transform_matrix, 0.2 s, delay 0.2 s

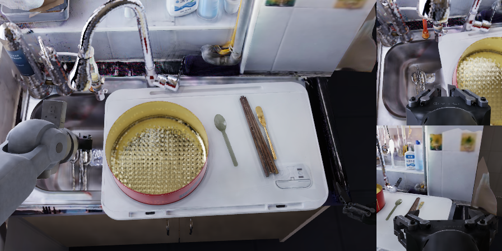R 421 -348 160, 93 24 -27, 25 -97 2, 102. L 554 297 140, 46 -9 -89, -16 -99 1, 15. Camera 95 64 1095, 46 -2 -89, -5 -100 0
right matrix: 0.257 0.251 0.933 0.421 0.087 -0.968 0.236 -0.348 0.963 0.021 -0.270 0.160; gripper: 0.102
left matrix: 0.875 -0.160 0.456 0.554 -0.136 -0.987 -0.086 0.297 0.464 0.014 -0.886 0.140; gripper: 0.015

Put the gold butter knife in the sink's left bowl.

left matrix: 0.886 -0.136 0.444 0.563 -0.093 -0.989 -0.116 0.174 0.455 0.061 -0.888 0.138; gripper: 0.013
